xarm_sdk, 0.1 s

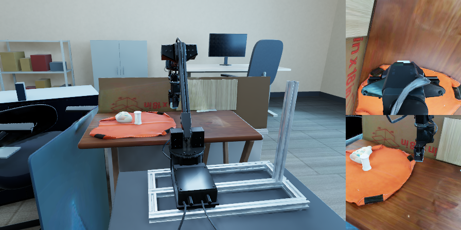R 396 -12 59, -1 0 -100, -94 -35 1, 23. Camera -575 108 316, 95 -11 -30, -12 -99 1
arm.set_servo_cartesian([395.7, -12.2, 58.8, 179.5, 0.3, -69.7])
arm.set_gripper_position(344)

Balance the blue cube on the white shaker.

arm.set_servo_cartesian([387.2, 7.2, 82.7, 180.2, 0.0, -62.2])
arm.set_gripper_position(0)
